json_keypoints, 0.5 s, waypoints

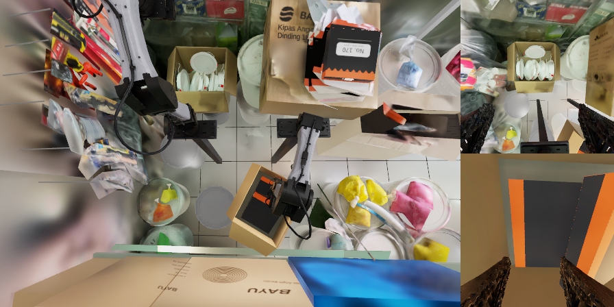R -248 -155 -320, -3 -2 -100, -89 45 1, 58. L 277 268 310, 46 -3 -89, -3 -100 1, 94. Camera -259 4 850, 18 7 -98, 1 -100 -7
{"right": {"points": [-245.1, -152.6, -200.0, -213.4, -172.7, -320.4, -283.1, -137.9, -319.4]}, "left": {"points": [221.5, 270.8, 416.2, 275.1, 210.7, 310.5, 278.6, 324.7, 309.0]}}

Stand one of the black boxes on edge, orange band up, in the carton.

{"right": {"points": [-273.2, -141.0, -195.9, -280.1, -138.3, -327.9, -366.6, -92.3, -275.8]}, "left": {"points": [221.4, 270.8, 416.2, 275.0, 210.7, 310.5, 278.5, 324.6, 309.1]}}
